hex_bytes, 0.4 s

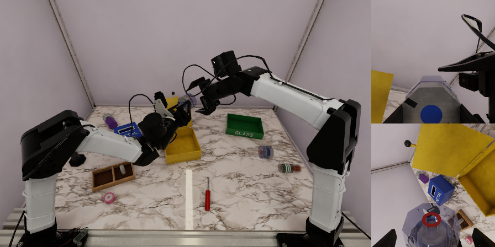R 38 368 575, -65 62 44, 45 78 -43, 85. L -2 376 553, 41 -21 89, 66 -60 -45, 58. Camera 643, 1 65 76, 100 -2 0

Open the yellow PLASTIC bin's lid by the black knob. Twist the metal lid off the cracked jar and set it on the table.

7FD80983E800800800190800800800800800800D39
